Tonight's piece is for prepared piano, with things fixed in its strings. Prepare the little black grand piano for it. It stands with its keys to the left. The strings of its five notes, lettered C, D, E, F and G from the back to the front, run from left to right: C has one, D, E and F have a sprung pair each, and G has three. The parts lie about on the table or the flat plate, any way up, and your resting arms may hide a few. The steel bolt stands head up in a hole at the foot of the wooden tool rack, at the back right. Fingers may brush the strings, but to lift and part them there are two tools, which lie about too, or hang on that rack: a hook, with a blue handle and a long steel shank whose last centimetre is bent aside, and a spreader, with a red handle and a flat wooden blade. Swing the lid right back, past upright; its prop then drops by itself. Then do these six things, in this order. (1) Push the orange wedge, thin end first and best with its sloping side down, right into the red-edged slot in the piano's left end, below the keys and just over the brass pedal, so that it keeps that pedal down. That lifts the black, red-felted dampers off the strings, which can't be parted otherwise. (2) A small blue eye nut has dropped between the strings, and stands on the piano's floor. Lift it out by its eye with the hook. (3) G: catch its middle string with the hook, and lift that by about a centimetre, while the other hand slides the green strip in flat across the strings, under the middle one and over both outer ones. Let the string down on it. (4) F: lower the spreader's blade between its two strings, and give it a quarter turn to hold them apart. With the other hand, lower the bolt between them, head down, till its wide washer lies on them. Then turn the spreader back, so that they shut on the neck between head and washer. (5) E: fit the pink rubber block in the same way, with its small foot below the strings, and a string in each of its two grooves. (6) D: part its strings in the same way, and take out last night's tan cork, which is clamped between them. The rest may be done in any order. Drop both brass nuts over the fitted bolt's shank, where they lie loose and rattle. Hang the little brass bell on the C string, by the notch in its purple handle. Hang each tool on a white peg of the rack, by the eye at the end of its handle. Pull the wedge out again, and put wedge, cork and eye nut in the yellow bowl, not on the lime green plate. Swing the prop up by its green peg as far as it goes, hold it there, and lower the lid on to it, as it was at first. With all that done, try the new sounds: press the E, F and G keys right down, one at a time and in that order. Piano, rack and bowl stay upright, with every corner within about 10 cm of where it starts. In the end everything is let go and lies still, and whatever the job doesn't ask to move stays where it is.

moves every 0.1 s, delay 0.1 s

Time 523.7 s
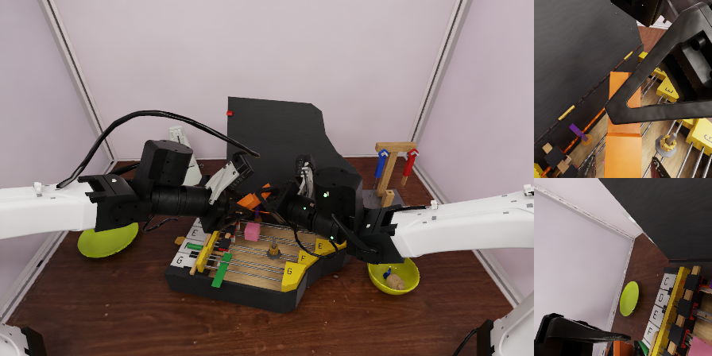C538 R497597360425517564544586527011 L490601355580547538540508408040

L464480483
L467486484
R510503498497499498490 L468499484491501501500
R520504497494499497490 L470514486483502502500
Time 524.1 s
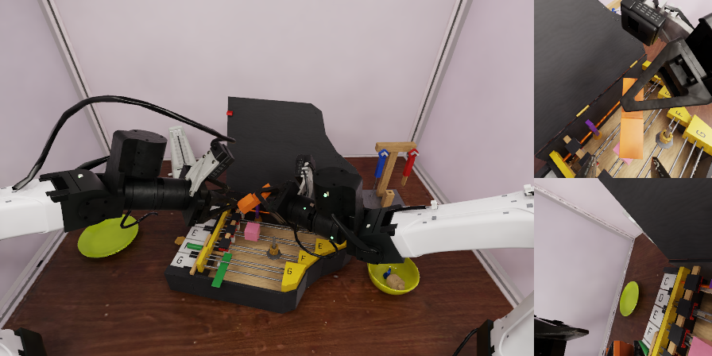C538 R497597360425517564544586527011 L483591353581542542542510410040

R533507495490499495490 L472527489477501503500
R545506493487499495490 L475528490474501501500
R547505491487499495490 L481525487475502500500
R547511489485498494490 L483524487475502498500
